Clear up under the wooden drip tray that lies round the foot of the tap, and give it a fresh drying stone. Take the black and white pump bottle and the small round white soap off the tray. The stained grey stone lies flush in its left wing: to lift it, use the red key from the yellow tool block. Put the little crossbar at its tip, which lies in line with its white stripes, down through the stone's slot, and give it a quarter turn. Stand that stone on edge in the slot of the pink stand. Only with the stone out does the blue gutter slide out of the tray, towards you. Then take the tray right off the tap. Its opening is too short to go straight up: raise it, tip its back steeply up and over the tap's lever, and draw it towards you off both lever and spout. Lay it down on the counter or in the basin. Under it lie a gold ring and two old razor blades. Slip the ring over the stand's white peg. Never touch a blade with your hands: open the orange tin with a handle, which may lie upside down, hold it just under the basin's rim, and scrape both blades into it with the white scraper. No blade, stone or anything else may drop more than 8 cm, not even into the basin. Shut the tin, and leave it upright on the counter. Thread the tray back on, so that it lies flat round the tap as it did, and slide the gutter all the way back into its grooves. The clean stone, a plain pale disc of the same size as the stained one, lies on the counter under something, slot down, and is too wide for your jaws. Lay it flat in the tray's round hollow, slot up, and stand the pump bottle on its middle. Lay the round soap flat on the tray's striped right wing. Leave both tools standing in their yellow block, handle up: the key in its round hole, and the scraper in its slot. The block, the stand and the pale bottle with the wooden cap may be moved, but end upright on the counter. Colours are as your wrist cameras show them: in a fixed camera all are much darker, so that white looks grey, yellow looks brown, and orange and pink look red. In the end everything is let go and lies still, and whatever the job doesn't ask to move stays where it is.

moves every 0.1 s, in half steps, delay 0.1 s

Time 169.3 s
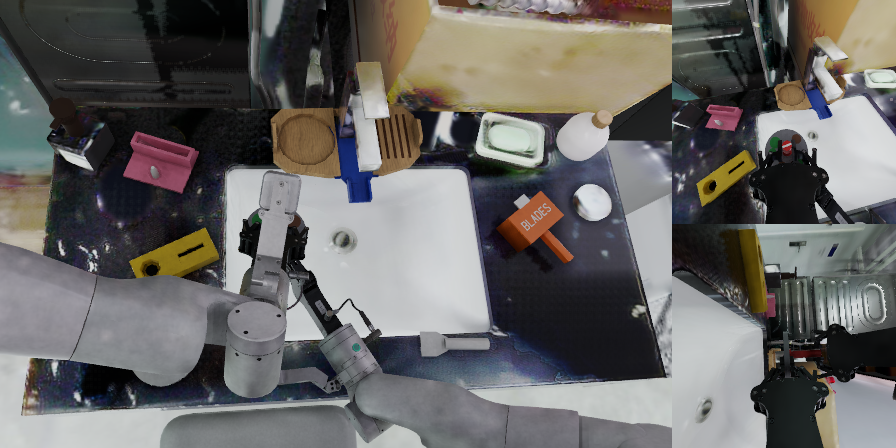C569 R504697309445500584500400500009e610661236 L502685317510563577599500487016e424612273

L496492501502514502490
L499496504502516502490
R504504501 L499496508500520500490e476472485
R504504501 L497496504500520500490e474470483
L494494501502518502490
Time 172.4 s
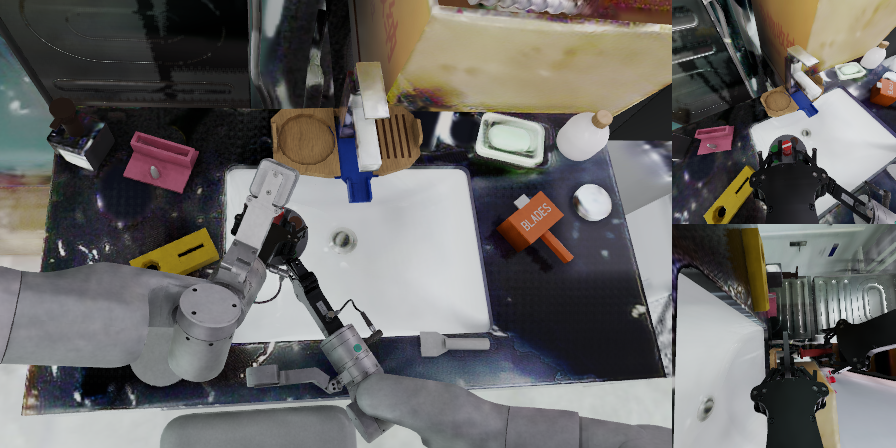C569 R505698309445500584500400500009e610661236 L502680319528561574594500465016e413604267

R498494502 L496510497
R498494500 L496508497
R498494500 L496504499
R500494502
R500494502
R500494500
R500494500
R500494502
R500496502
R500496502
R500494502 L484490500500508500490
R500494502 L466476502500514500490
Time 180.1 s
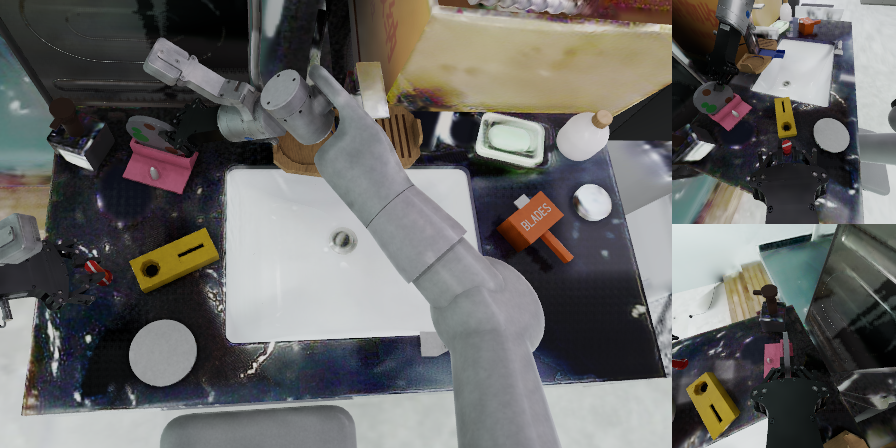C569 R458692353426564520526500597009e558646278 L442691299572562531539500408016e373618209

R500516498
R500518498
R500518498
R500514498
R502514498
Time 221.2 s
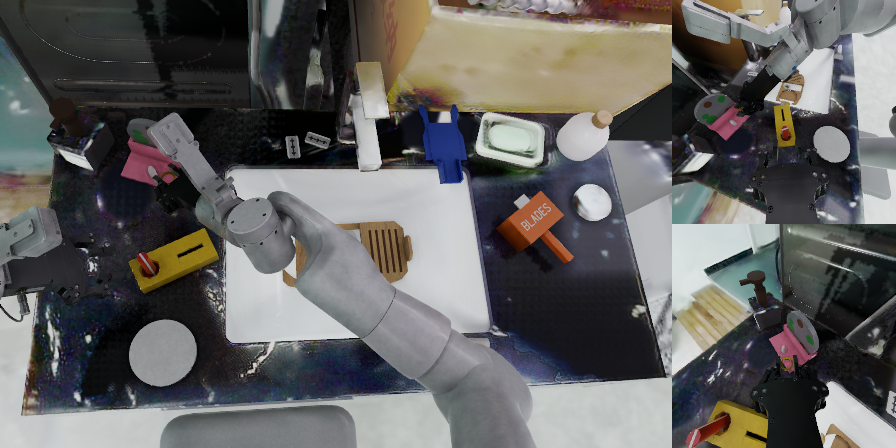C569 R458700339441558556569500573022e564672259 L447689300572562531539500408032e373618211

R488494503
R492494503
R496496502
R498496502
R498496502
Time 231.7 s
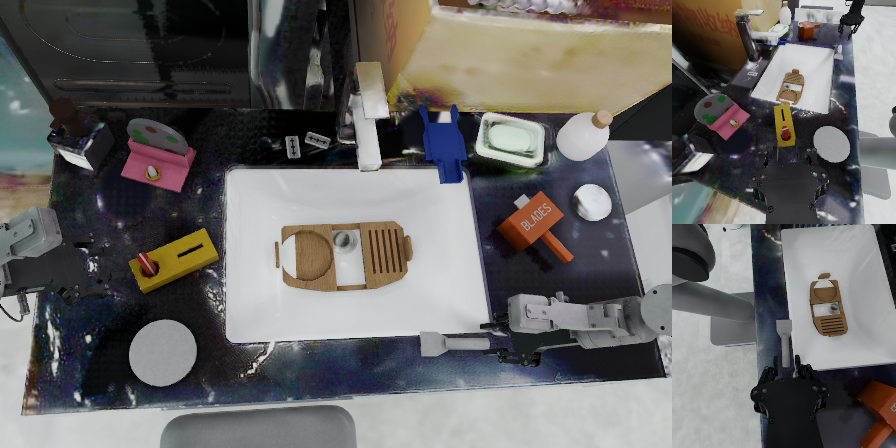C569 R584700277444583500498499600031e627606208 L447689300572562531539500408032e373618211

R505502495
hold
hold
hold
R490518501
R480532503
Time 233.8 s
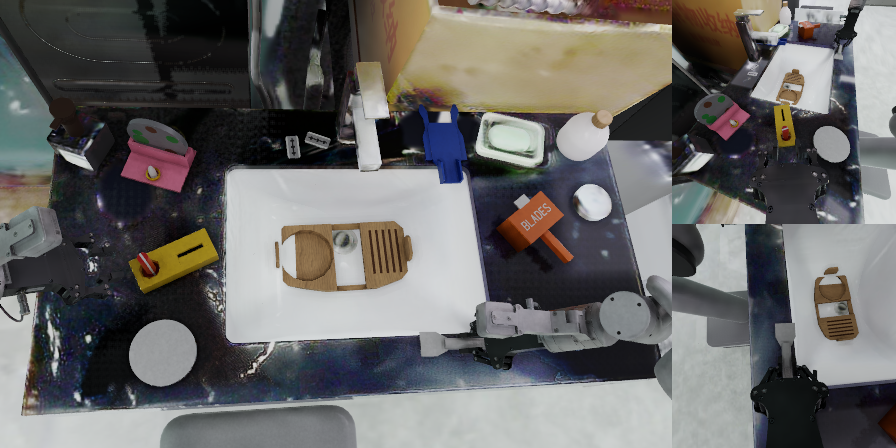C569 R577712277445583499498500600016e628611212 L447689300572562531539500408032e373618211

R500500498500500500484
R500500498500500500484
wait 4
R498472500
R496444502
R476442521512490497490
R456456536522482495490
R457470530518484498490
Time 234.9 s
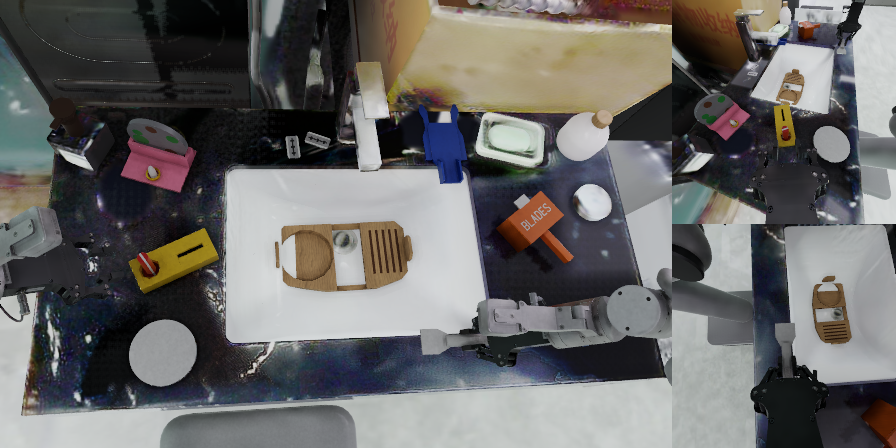C569 R573703279446584500491494599016e627610211 L447689300572562531539500408032e373618211

R453478530520484496490
R444478537523480493490
R449480531518484498490
R450480533518484498490
R444480537524480495490
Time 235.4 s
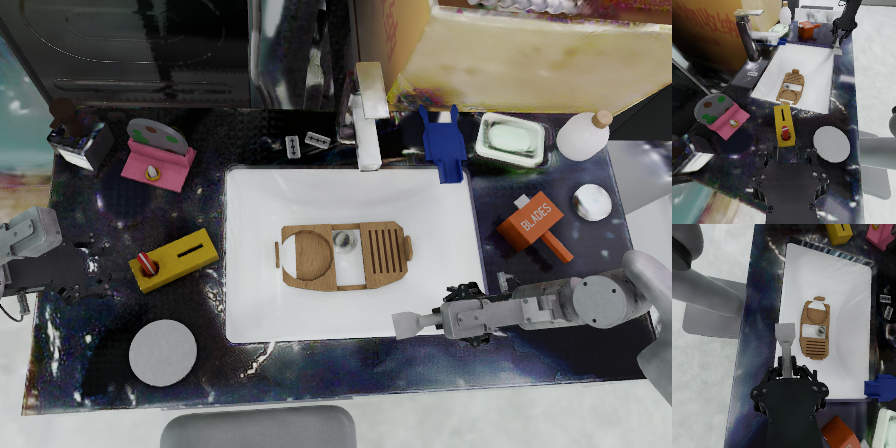C569 R563699287451587507477479595016e628615214 L447689300572562531539500408032e373618211

R447478529520482497490
R449478531518484498490
R442478538522480495490
R447480531518482498490
R447478529518482498490
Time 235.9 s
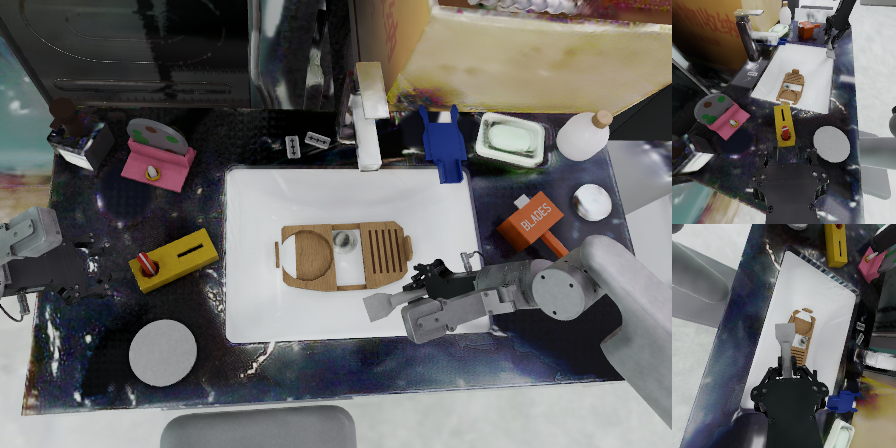C569 R550694294452587513460465585016e627624220 L447689300572562531539500408032e373618211

R442478538524480495490
R447478529520484499490
R447478529518484500490
R444476537522480495490
R447478529518482498490
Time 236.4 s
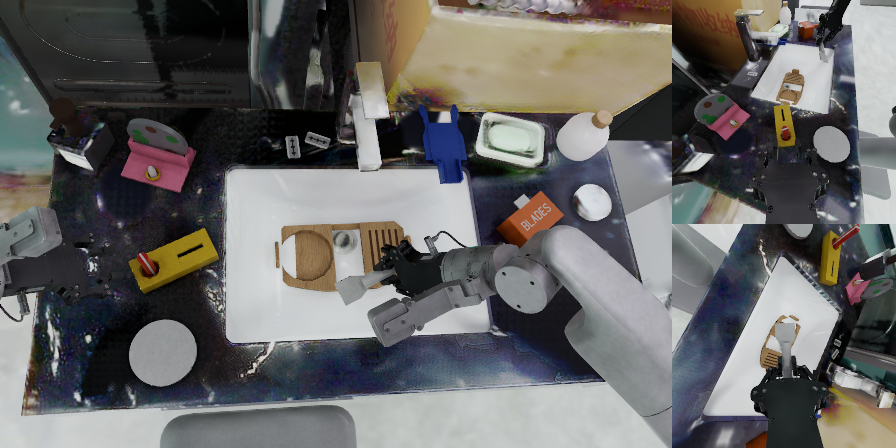C569 R538691302454586521446454570017e624633229 L447689300572562531539500408032e373618211

R445478527520482497490
R440480532523480493490
R448482521518484496490
R448482517518482496490
R442484521525478489490
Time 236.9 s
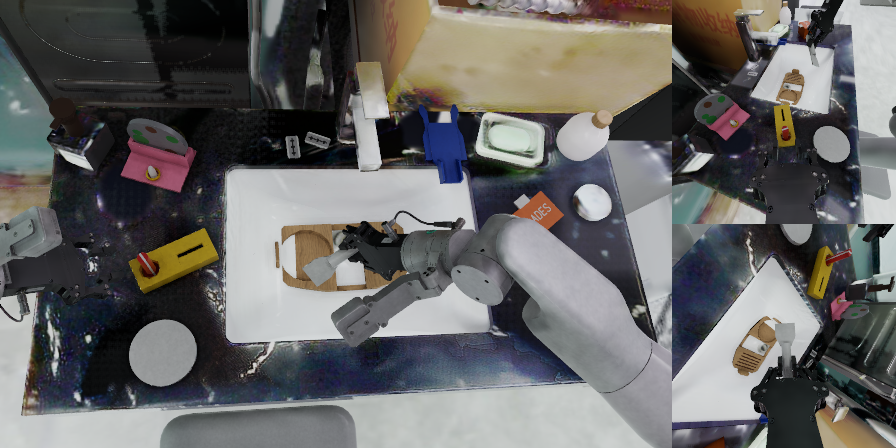C569 R527687308455585529434447553017e618641240 L447689300572562531539500408032e373618211

R428482519529474488490
R425482514529474488490
R429484509529476488490
R428486505529476486490e464498553
R432490501526478485490e462492553
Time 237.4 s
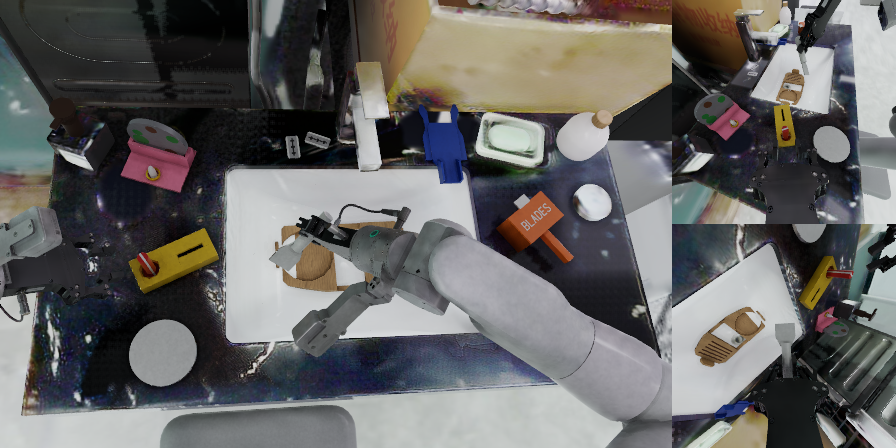C569 R511685312459581541418447523017e610645251 L447689300572562531539500408032e373618211

R434486504528478484490
R434488500530478484490
R433492494528478484490
R432494490528478484490e454488548
R434494492528478484490e452480548
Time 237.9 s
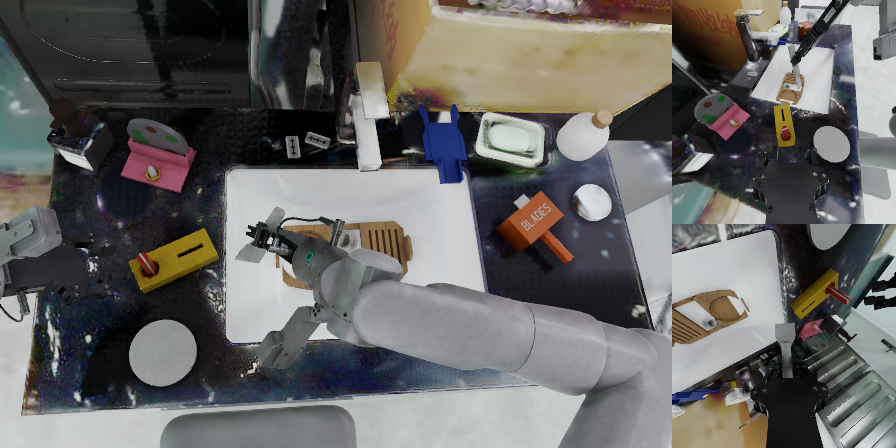C569 R496685312462575554409458495017e599645262 L447689300572562531539500408032e373618211

R437492496528478482490
R437492496528478482490
R435494494528478482490
R437496494528480482490e441476540
R459496497517488490490e461470529
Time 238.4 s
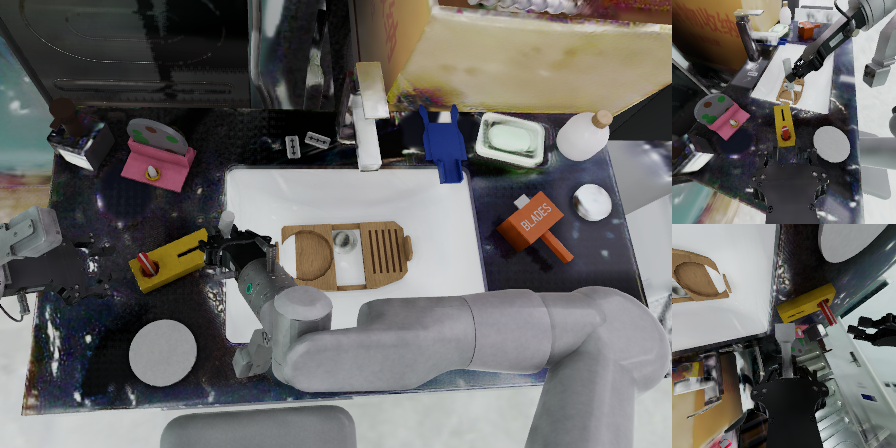C569 R481684310462566565408478469017e587643271 L447689300572562531539500408032e373618211

R468492502517490492490
R466492502519488492490
R463496497515488490490
R476496499511494493490e470472518
R482502502511494495490e478468517
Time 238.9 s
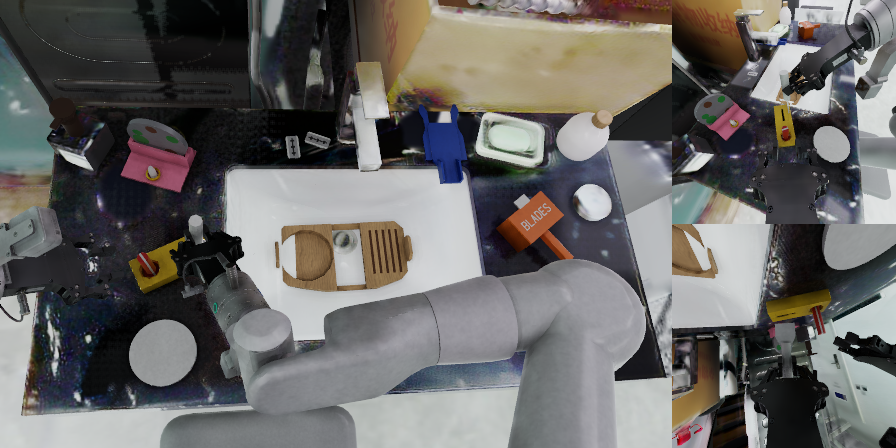C569 R473684310461561569409489459017e579639276 L447689300572562531539500408032e373618211

R487504508511492495490
R491508507509494495490
R493508505507496495490
R490508503507494495490
R490508503509494495490e485480508
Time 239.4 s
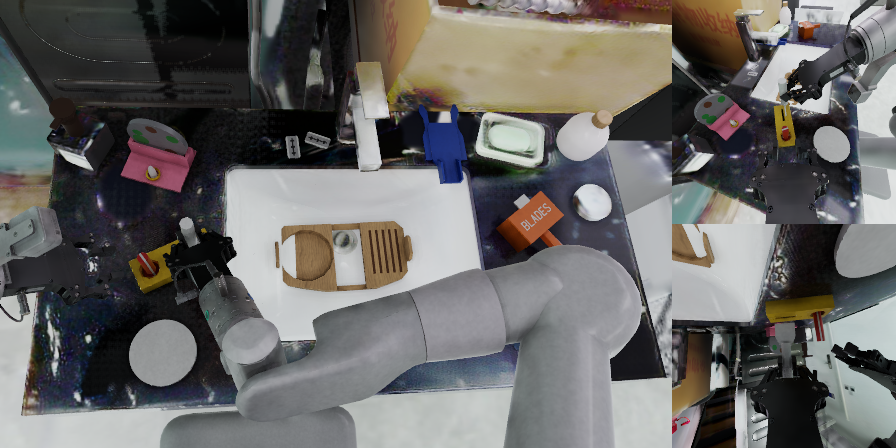C569 R471686311460557572411496454017e575635278 L447689300572562531539500408032e373618211

R492508503509496495490e483476510
R493500505506498499490
R495496505
R499496504
R499496504
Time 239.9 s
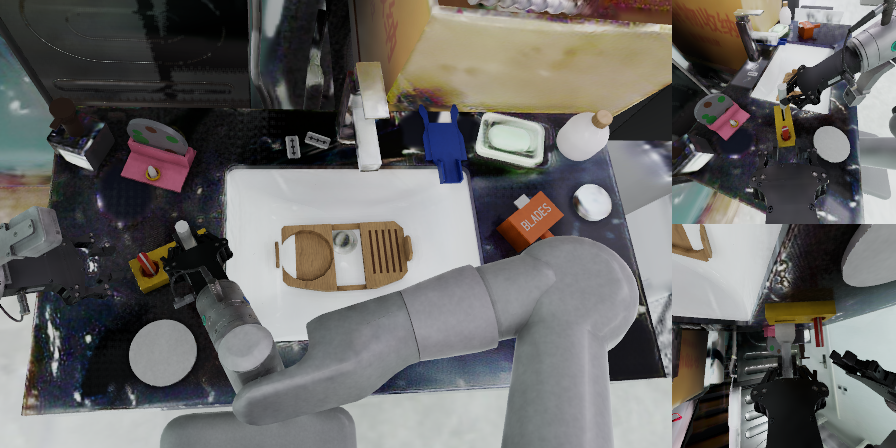C569 R470688311460556573412500452017e573633279 L447689300572562531539500408032e373618211

R499496504
R499496504
R499496504
R499496504
R498496502
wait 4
R500504500
R498508500
R498512500
R500514498
R500510498e493486505
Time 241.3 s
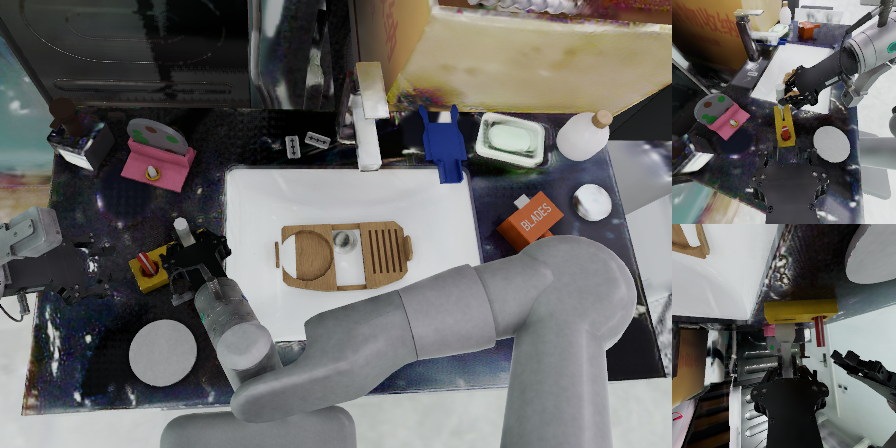C569 R470688312460555573412500452017e573633280 L447689300572562531539500408032e373618211

R498508498e491480505
R500502500
R504504499
R502506498
R500508500
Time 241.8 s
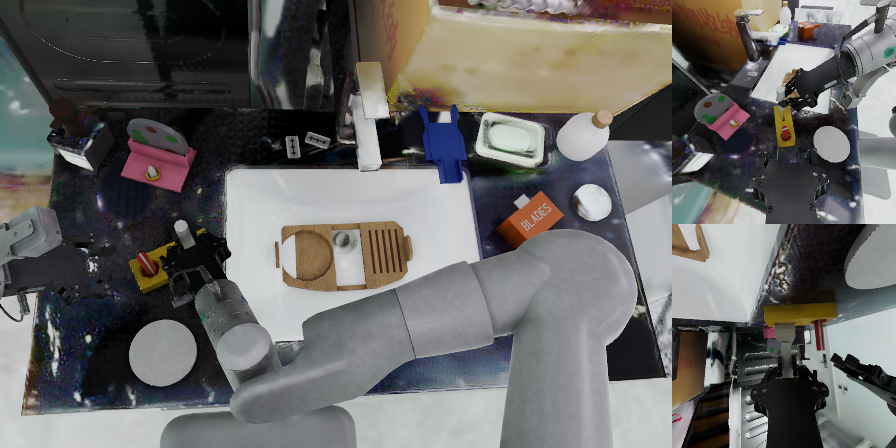C569 R470689311460555573412500452017e572631280 L447689300572562531539500408032e373618211

R502508500e494490503
R502506498e496488502
hold
hold
hold
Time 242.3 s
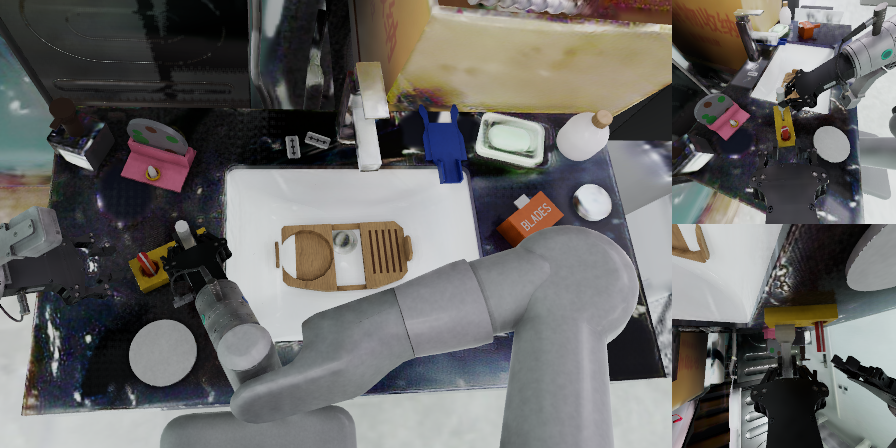C569 R470690311460555573412500452017e571630280 L447689300572562531539500408032e373618211

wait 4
R500508500
R500512500
R500512500
R500514498
R500516500e490492503
R500514500e490488503
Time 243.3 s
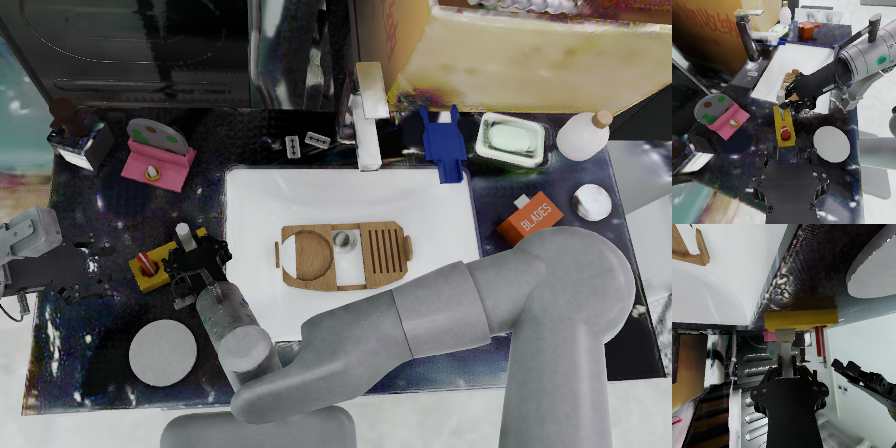C569 R470694311460555573412499452017e571631280 L447689300572562531539500408032e373618211

R498504502
hold
R500500502500500500518
R502500502500500500518
R502500502500500500515
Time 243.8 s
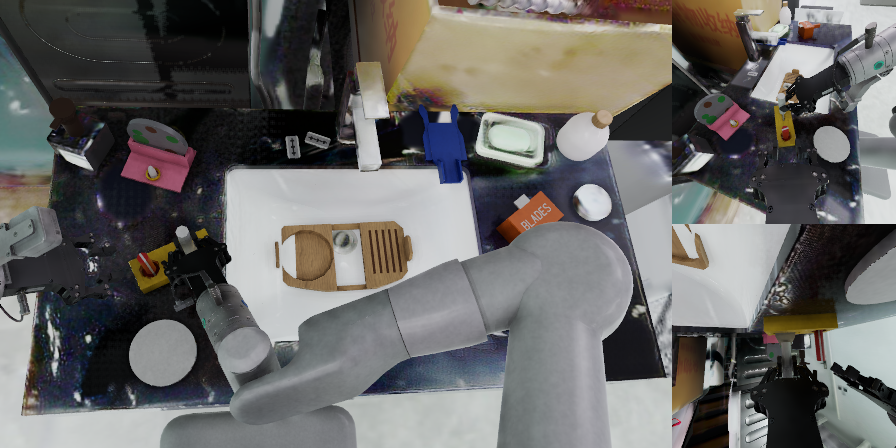C569 R469694311459555573412499452030e570629281 L447689300572562531539500408032e373618211

hold
hold
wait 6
R511478478498502502500
R523454459497504504500
R532448468492510515500
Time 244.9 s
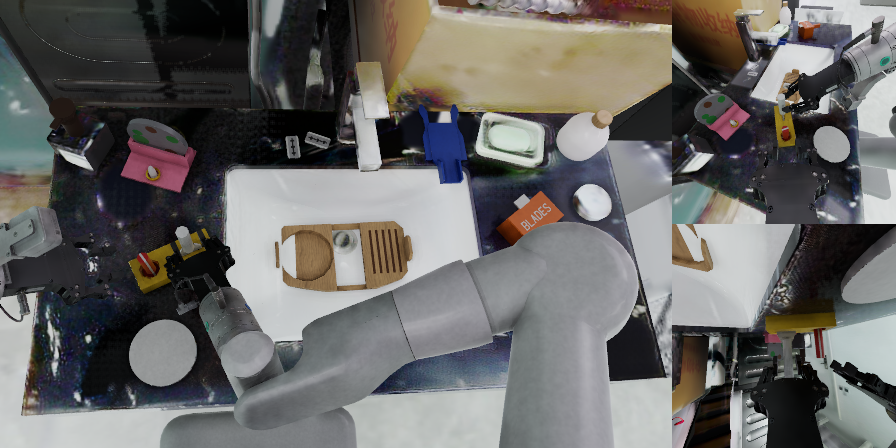C569 R472690307460556573412498453033e573629280 L447689300572562531539500408032e373618211

R539458487489514522500
R546478512485520524500e554488483
R544492527483522526500e556492481
R545496537483522526500
R547498534481522529500
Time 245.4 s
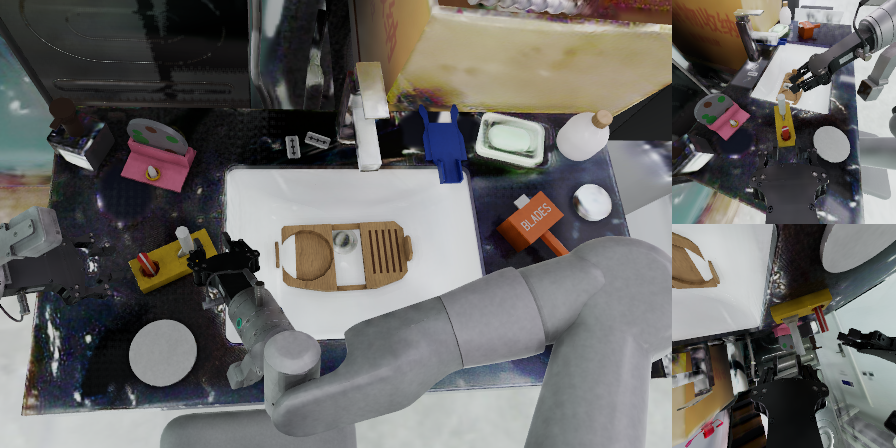C569 R482685309459557571409472469033e585627276 L447689300572562531539500408032e373618211

R549500534481524529500
R547502534481524527500
R547502534481522527500
R549502536481522527500
R551502536481524527500
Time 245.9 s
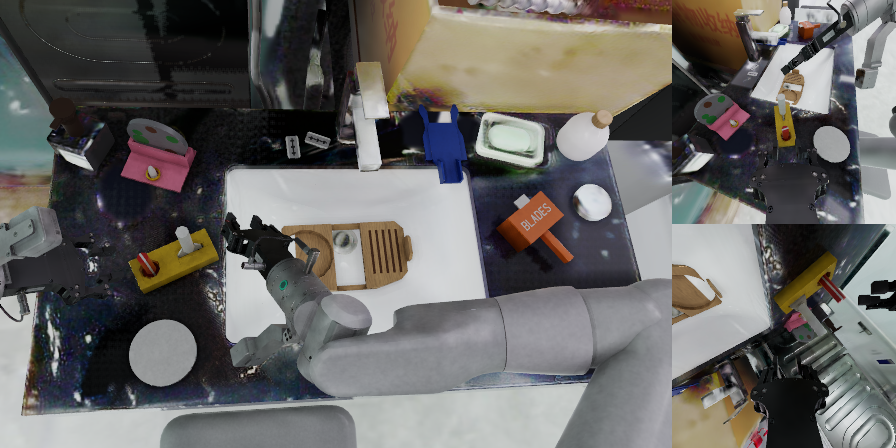C569 R492684317457558569416447493033e599631267 L447689300572562531539500408032e373618211

R551502534481524527500
R552502532481524527500
R556502531481524527500
R560502529481524527500
R564504524481524527500
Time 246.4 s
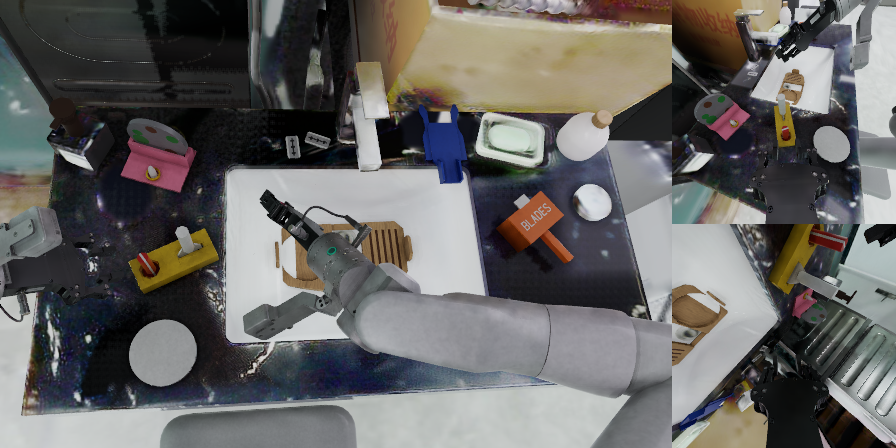C569 R504684324456559567433428519033e609633257 L447689300572562531539500408032e373618211

R567504520481524527500
R571506517481524525500
R576506513481524525500
R580504508481524525500e536500435
R555504505490516513500e523502457
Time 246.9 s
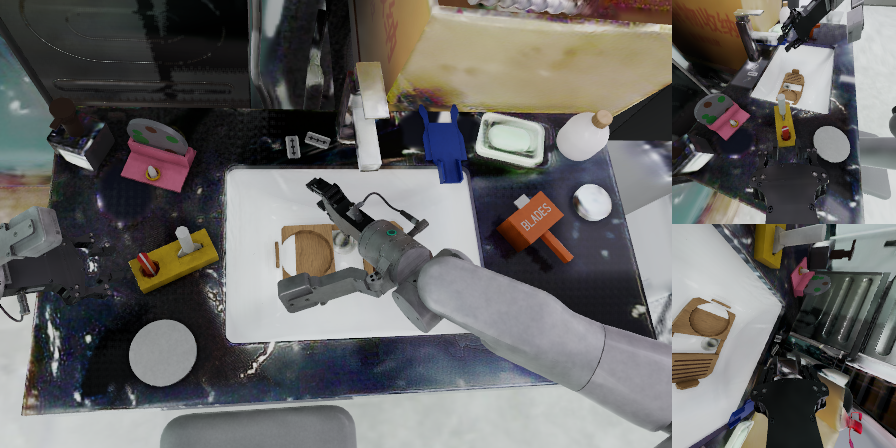C569 R521683328455560566458420543033e618632244 L447689300572562531539500408032e373618211

R552510497489514511500
R561508490486516518500
R566504494488514516500
R567506489488514514500
R571504487488516516500
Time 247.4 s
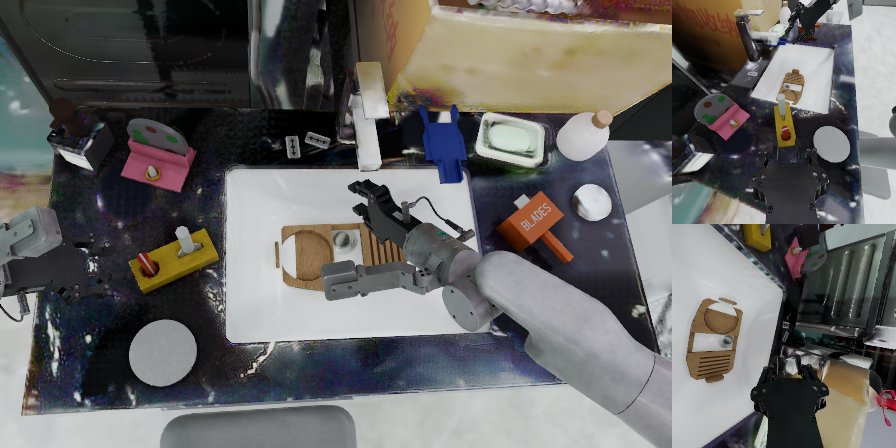C569 R534684326454561565475421556033e624628231 L447689300572562531539500408032e373618211

R573506487488516514500
R573506487486516514500
R577504486486518516500
R577504490488518514500
R577506488488516514500
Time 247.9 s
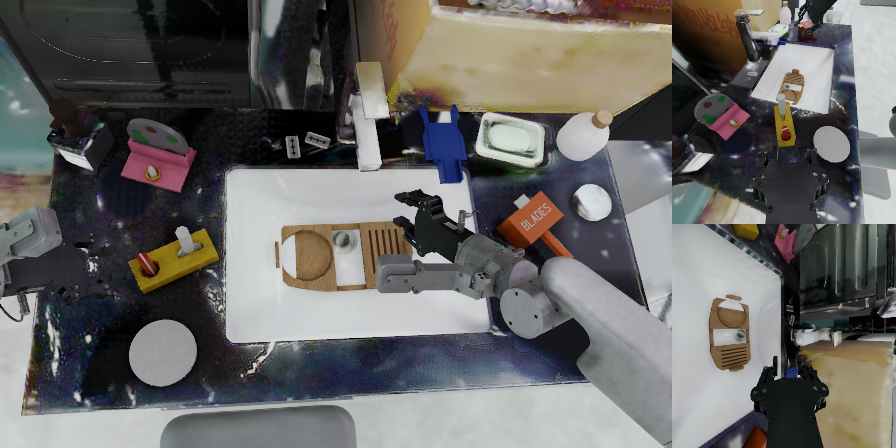C569 R553685322454561564497427568033e628620217 L447689300572562531539500408032e373618211

R577506486486516516500
R577506486486516516500
R575506486486516516500
R577508486486518514500
R575506486488516514500
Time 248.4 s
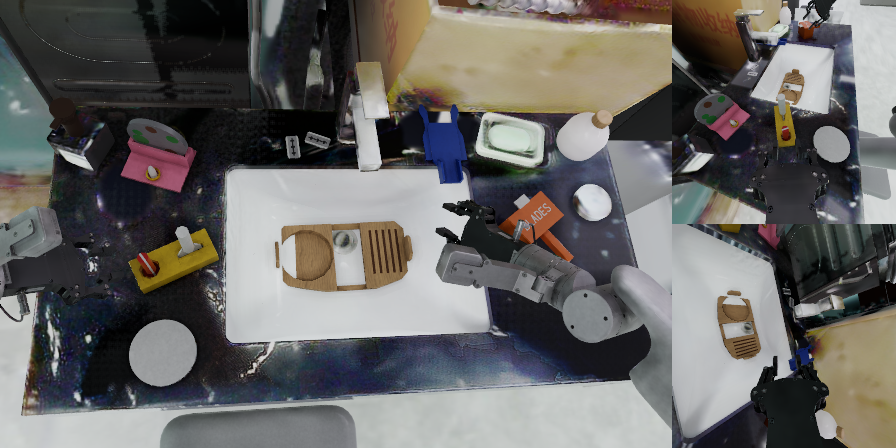C569 R569685319453562563516436575033e628614209 L447689300572562531539500408032e373618211

R573506487486516516500
R577510486484518516500e496470482
R571510487486516514500e497472488
R572520481484516514500
R574518483484518516500
